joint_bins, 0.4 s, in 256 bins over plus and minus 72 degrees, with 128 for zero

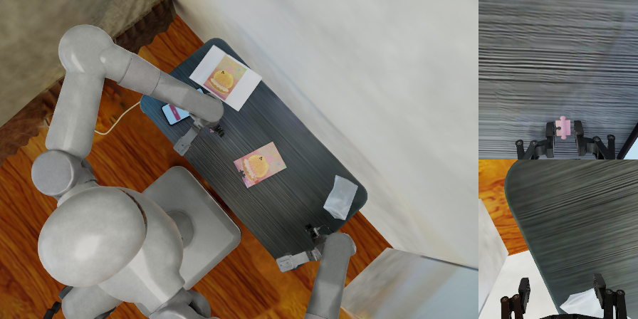R joints 115 69 -130 -100 -11 -46 65, 377 -344 104, 0 0 -100, 23 97 0, 70. L joints -100 31 127 -98 8 -19 -55, 378 153 15, 0 0 -100, -12 99 0, 22. Camera 263 -116 1330, 8 9 -99, 75 -66 0

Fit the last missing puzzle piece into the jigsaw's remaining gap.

128 128 128 128 128 128 128 255 129 127 128 129 128 127 128 64
